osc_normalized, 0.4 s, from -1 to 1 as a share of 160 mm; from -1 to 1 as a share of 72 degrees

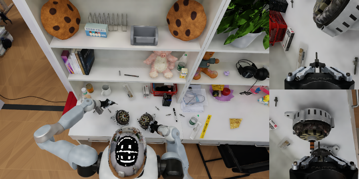R 361 -100 165, 50 51 -70, -87 34 -37, 10. L 571 188 100, 49 -54 -68, -48 48 -73, 10. Camera -143 -26 1368, 57 2 -82, 5 -100 1

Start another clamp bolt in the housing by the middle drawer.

[0.029, -0.033, 0.038, -0.002, 0.001, 0.011, 1.00, 0.007, -0.005, 0.009, 0.299, -0.334, -0.410, 1.00]
